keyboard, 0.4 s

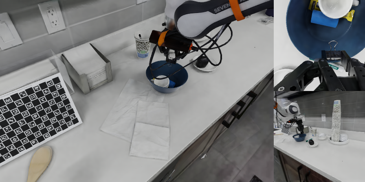R 152 483 619, 7 99 12, -90 1 44, 32. Camera 592, 1 74 67, 100 -1 0

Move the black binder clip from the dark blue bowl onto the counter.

> d54 s4 x31
